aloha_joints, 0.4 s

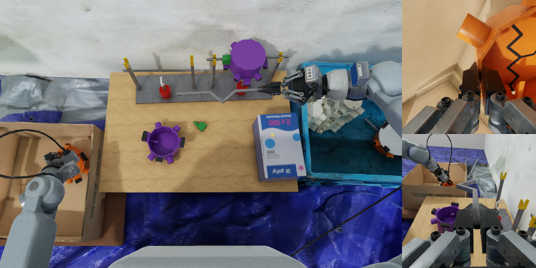R joints 13 23 -65 83 70 20 -66, 471 -152 492, 6 97 -24, 99 -4 9, 7. L joints 93 -50 -42 -99 41 26 32, 373 542 165, 56 33 -76, -66 -38 -65, 4. Camera 143 1 1184, 28 1 -96, 0 -100 -2
[1.627, -0.877, -0.734, -1.730, 0.711, 0.456, 0.560, 0.03, 0.230, 0.403, -1.139, 1.445, 1.224, 0.351, -1.145, 0.07]

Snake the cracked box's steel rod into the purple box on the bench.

[1.612, -0.902, -0.733, -1.701, 0.727, 0.429, 0.555, 0.34, 0.230, 0.403, -1.139, 1.445, 1.224, 0.351, -1.145, 0.00]
